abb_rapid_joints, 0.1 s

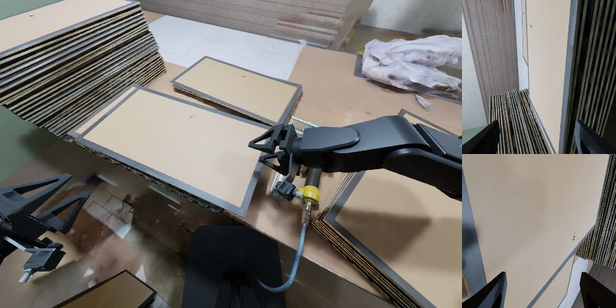R joints -46 48 64 -135 19 47 13, 406 -45 171, 32 76 -57, 21 53 82, 59. L joints -69 -38 43 134 -42 -6 21, 304 343 190, 87 -39 -30, -28 12 -95, 62. Torso joints 0. Base. Camera 217 23 481, 51 0 -86, 1 -100 0
T_ROB_R: MoveAbsJ [-46.5,47.8,63.6,-134.5,18.5,47.3,13.3], vmax, fine, tool0;
T_ROB_R: g_MoveTo 59.2;
T_ROB_L: MoveAbsJ [-69.1,-38.2,42.7,134.2,-41.8,-5.7,20.7], vmax, fine, tool0;
T_ROB_L: g_MoveTo 61.8;
Set_torso [0.0];
Set_base [0.0,0.0,0.0];

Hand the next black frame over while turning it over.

T_ROB_R: MoveAbsJ [-43.3,51.2,63.6,-134.8,25.2,42.3,8.3], vmax, fine, tool0;
T_ROB_R: g_MoveTo 60.0;
